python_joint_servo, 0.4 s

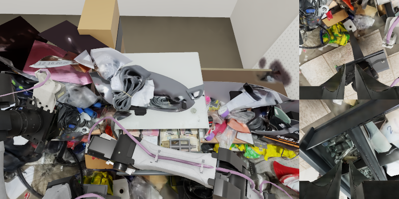R joints 76 127 110 -64 6 10, 114 107 1224, 14 12 -98, 90 -42 8, 11. L joints 16 61 84 -91 18 34, 160 322 1423, 43 -20 -88, -37 -93 3, 14. Camera -8 46 1953, 47 2 -88, 5 -100 1
right.servo_j([1.331, 2.216, 1.915, -1.115, 0.107, 0.179])
right.gripper.move(0.011)
left.servo_j([0.281, 1.063, 1.472, -1.591, 0.319, 0.598])
left.gripper.move(0.014)

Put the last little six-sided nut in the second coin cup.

right.servo_j([1.315, 2.219, 2.274, -1.475, 0.102, 0.216])
right.gripper.move(0.010)
left.gripper.move(0.013)
